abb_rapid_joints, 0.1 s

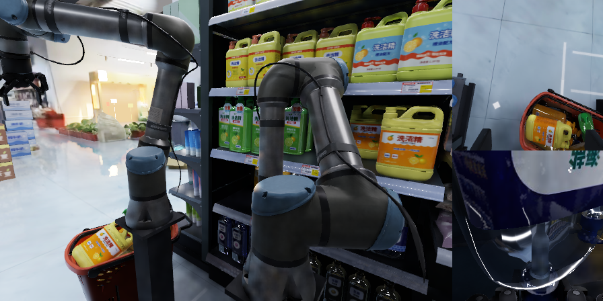R joints -57 -137 -141 -59 -69 -8, 567 -136 221, 92 19 34, -19 98 -1, 36. L joints 50 -75 -100 -85 73 41, -184 667 530, 7 36 -93, 99 10 12, 88. Camera -396 -396 538, 77 60 -21, 61 -79 0
T_ROB_R: MoveAbsJ [-57.3,-137.1,-140.6,-59.4,-69.5,-8.4], vmax, fine, tool0;
T_ROB_R: g_MoveTo 36.0;
T_ROB_L: MoveAbsJ [50.0,-74.9,-100.1,-84.9,73.0,41.0], vmax, fine, tool0;
T_ROB_L: g_MoveTo 87.6;

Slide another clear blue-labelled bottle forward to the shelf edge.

T_ROB_R: MoveAbsJ [-57.5,-137.8,-141.9,-57.7,-70.9,-7.8], vmax, fine, tool0;
T_ROB_R: g_MoveTo 0.4;
